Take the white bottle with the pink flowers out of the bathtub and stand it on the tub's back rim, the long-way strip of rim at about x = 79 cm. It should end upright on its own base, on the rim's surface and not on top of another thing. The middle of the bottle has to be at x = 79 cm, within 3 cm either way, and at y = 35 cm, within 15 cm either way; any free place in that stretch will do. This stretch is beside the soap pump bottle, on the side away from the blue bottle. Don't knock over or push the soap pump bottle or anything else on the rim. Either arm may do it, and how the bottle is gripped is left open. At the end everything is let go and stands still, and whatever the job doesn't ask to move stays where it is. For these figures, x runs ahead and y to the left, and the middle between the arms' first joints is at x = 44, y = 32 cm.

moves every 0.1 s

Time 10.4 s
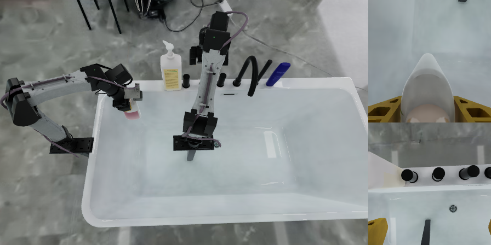C570 R525656381502587549600497501094 L434699352521598502517498401039

L489437546503509491490
L487446549502509492490
L486462552501509493490
L484470553501509494490
L487479550502509494490
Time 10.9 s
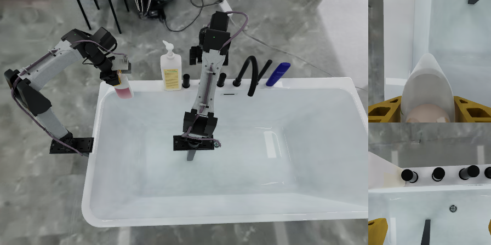C570 R525656381502587549600497501094 L424683376523597501514498401039

L489485546502508494490
L493492537502507494490
L496496532501506494490
L499498523501505494490
L502499517501505494490
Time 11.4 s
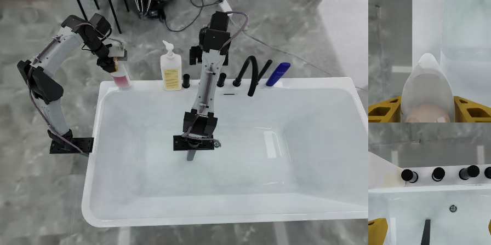C570 R525656381502587549600497501094 L418686392524597501510498401039

L505495508501504494490
L507490502501503494490
L508487499501502494490
L508486498501501494490
L507488497501501495490
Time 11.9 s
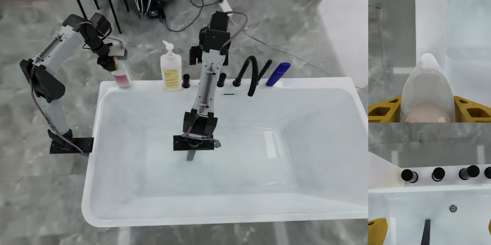C570 R525656381502587549600497501094 L418687394525597501508499400039

L506489497500501495490
L505490497500501496490
L504492498501501496490
L502495498
L501497498
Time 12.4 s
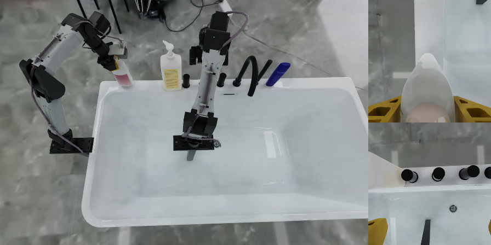C570 R525656381502587549600497501094 L419685394528596500507498400039

L499497499
L499497499
L499498498
L499498498
L498497498
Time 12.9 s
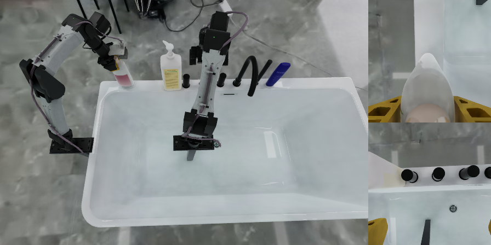C570 R525656381502587549600497501094 L419685394529596500507498400039

L499496499
L499496499
hold
hold
hold
